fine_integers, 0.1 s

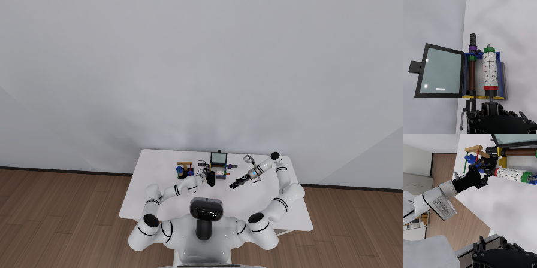R 270 -197 280, -27 74 -62, 20 -58 -79, 36. L 418 -41 177, 59 -31 -74, -78 3 -63, 26. Camera -102 11 1281, 63 -1 -78, -1 -100 0
27027,-19728,28030,-22115,-3805,1976,3645,41815,-4062,17677,-17721,20542,-9654,2591

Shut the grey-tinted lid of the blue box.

27016,-19710,28037,-22130,-3801,1976,3778,42314,-4106,17174,-17703,20529,-9669,0
